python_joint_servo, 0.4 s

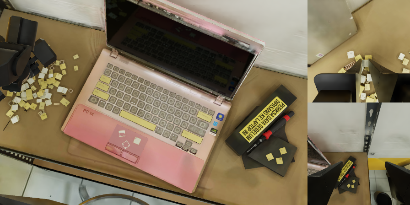R joints 0 71 73 -44 -1 0, 356 -311 263, 74 1 -67, 0 -100 -1, 85. L joints 5 106 63 -33 -21 -48, 360 404 18, 19 38 -91, 83 -56 -5, 11. Camera 127 -4 877, 27 7 -96, 25 -97 0
right.servo_j([-0.007, 1.244, 1.275, -0.767, -0.014, 0.003])
right.gripper.move(0.085)
left.servo_j([0.091, 1.845, 1.098, -0.581, -0.367, -0.834])
left.gripper.move(0.011)

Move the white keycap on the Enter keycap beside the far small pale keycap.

left.servo_j([0.105, 1.843, 1.236, -0.642, -0.334, -0.718])
left.gripper.move(0.009)
